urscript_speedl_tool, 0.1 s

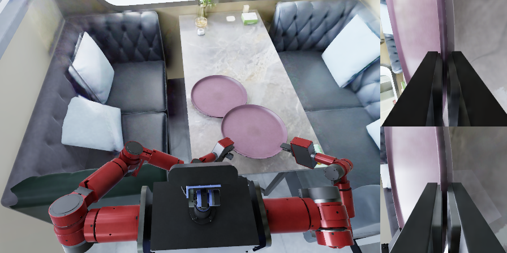R 461 1002 548, -56 54 63, 43 84 -33, 3. L 187 1000 544, 63 52 58, -38 86 -35, 3. Camera 1366, -1 83 56, 100 2 0

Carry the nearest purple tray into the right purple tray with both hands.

speedl(in_tool([0.023, -0.031, 0.051, 0.00, 0.00, 0.00]), a=5) # right
rq_move(255) # right
speedl(in_tool([-0.054, -0.007, 0.011, 0.00, 0.00, 0.00]), a=5) # left
rq_move(255) # left
